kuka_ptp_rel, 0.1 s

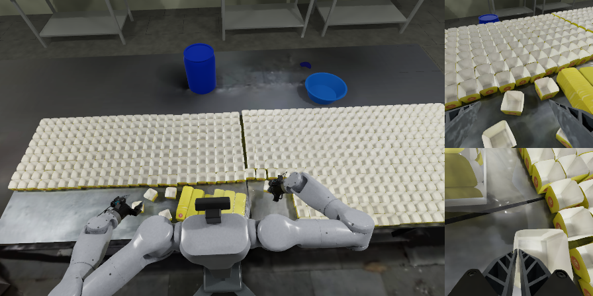R joints 11 3 -44 -112 32 13 37, 312 -282 95, 25 43 -87, 94 -33 11, 1. L joints 12 43 26 -119 -59 -3 -27, 255 412 185, 76 -28 -58, -37 -93 -3, 83. Camera -189 -34 1304, 55 0 -84, -4 -100 -2

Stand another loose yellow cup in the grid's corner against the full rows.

R: PTP_REL {A1 0.02, A2 1.19, A3 -0.12, A4 -0.65, A5 2.15, A6 2.03, A7 -2.51}
R: GRIP(0.0)
